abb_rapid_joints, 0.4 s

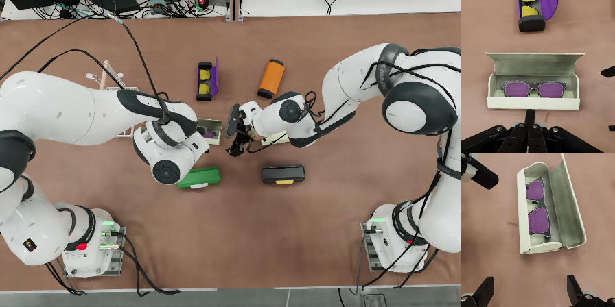R joints 33 40 13 -116 -78 189 46, 326 39 31, 11 51 -85, 97 -22 0, 88. L joints -49 9 -6 -149 98 154 -139, 300 167 77, 58 -9 -81, -15 -99 1, 0. Camera -97 36 1024, 35 0 -94, -1 -100 -1
T_ROB_R: MoveAbsJ [33.4,40.1,13.3,-115.9,-78.3,189.0,45.6], vmax, fine, tool0;
T_ROB_R: g_MoveTo 88.2;
T_ROB_L: MoveAbsJ [-49.5,8.5,-6.1,-149.2,97.8,154.0,-138.5], vmax, fine, tool0;
T_ROB_L: g_MoveTo 0.2;

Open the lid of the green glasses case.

T_ROB_R: MoveAbsJ [27.2,35.8,21.0,-123.1,-77.9,187.5,40.5], vmax, fine, tool0;
T_ROB_R: g_MoveTo 88.8;
T_ROB_L: MoveAbsJ [-54.8,0.0,-11.2,-157.1,89.3,150.3,-141.5], vmax, fine, tool0;
T_ROB_L: g_MoveTo 0.0;
